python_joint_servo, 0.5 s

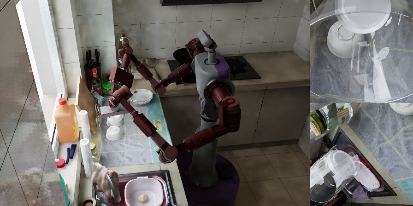R joints 159 -107 -80 -80 25 116 71, 571 -27 259, 29 66 -70, -63 -42 -65, 92. L joints 4 70 -41 -73 -97 91 31, 577 154 249, -1 -67 -75, -99 -9 9, 75. Camera 511 1558 1278, -9 -82 -56, -99 11 0
right.servo_j([2.780, -1.865, -1.404, -1.401, 0.432, 2.020, 1.248])
right.gripper.move(0.092)
left.servo_j([0.072, 1.223, -0.718, -1.274, -1.685, 1.589, 0.541])
left.gripper.move(0.075)

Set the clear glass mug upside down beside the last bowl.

right.servo_j([2.714, -1.873, -1.326, -1.568, 0.504, 1.987, 1.665])
left.servo_j([0.285, 1.320, -0.944, -1.324, -1.770, 1.332, 0.669])
left.gripper.move(0.034)
